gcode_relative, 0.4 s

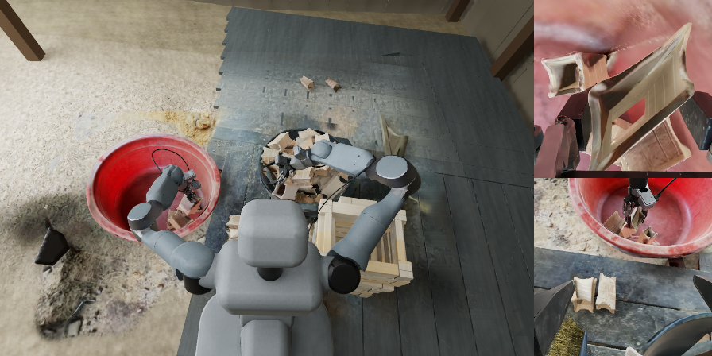R 490 11 468, -1 77 -64, 100 6 6, 95. L 526 417 127, 6 -15 -99, -85 -53 3, 60. Camera -194 23 1618, 50 -1 -86, 1 -100 2

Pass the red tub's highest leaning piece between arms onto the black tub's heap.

T2 G91 G1 X1.4 Y-8.2 Z104.4 A-9.8 B-4.5 C-4.6 S35.2
